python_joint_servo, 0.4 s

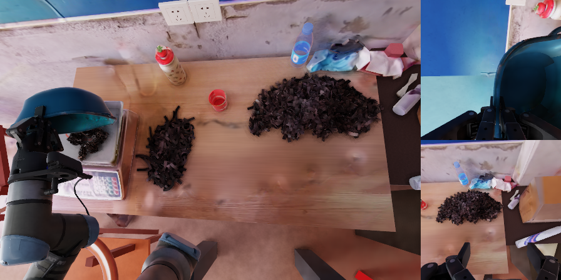R joints -74 -55 -110 -78 83 16, 379 -339 429, 48 -2 -88, -4 -100 0, 87. L joints -24 -81 -143 32 39 99, 476 493 384, 97 22 -14, -14 -3 -99, 7. Camera 293 -4 851, 24 18 -95, 4 -98 -18
right.servo_j([-1.293, -0.963, -1.923, -1.366, 1.444, 0.283])
right.gripper.move(0.087)
left.servo_j([-0.423, -1.418, -2.495, 0.564, 0.683, 1.736])
left.gripper.move(0.007)

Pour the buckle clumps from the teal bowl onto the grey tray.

left.servo_j([-0.779, -1.104, -2.449, -0.212, 1.242, 1.545])
left.gripper.move(0.000)
